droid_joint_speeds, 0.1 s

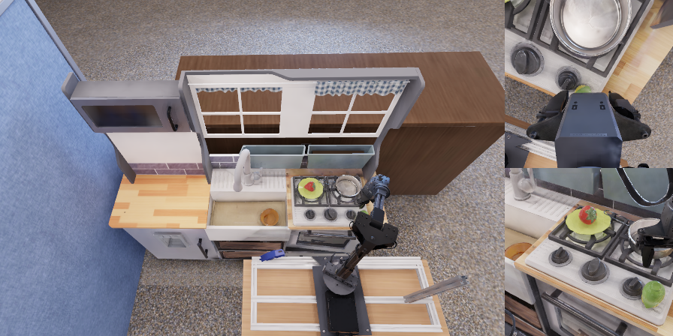R joints -27 5 23 2 61 -55, 265 -123 84, 0 2 -100, 46 -89 -2, 51. Camera -212 242 1057, 53 5 -84, 4 -100 -3

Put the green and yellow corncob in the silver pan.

[-0.09, -0.24, 0.33, -0.10, -0.09, -0.47, 0.08]
